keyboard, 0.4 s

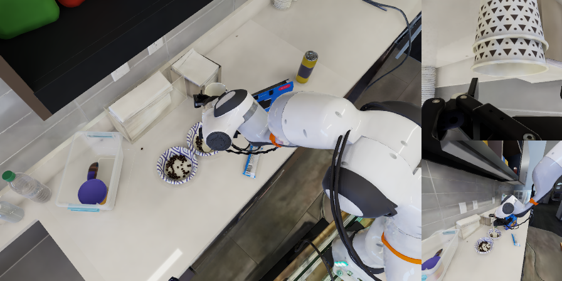R 5 887 648, -3 51 86, -100 -2 -3, 88. Camera 1043, -1 89 45, 100 1 0

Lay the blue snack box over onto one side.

> d21 r48 s7 k13 x1
